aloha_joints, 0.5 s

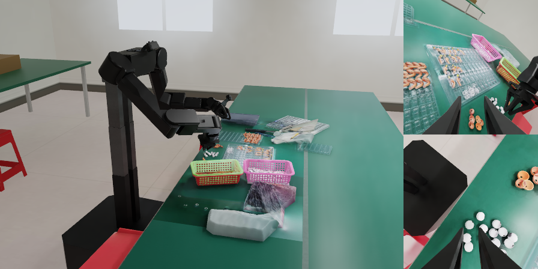R joints -51 6 74 -60 -11 74 16, 355 72 39, -34 42 -84, 77 64 1, 19. L joints -5 -30 13 88 72 -34 -44, 404 313 150, 74 -62 -25, -42 -72 55, 29. Camera 989 -1731 815, -32 88 -34, 94 34 0
[-0.089, -0.522, 0.221, 1.531, 1.251, -0.601, -0.760, 0.29, -0.898, 0.099, 1.284, -1.049, -0.188, 1.293, 0.278, 0.19]

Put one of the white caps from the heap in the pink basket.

[-0.089, -0.522, 0.221, 1.531, 1.251, -0.601, -0.760, 0.30, -0.914, 0.114, 1.309, -1.049, -0.209, 1.285, 0.277, 0.21]
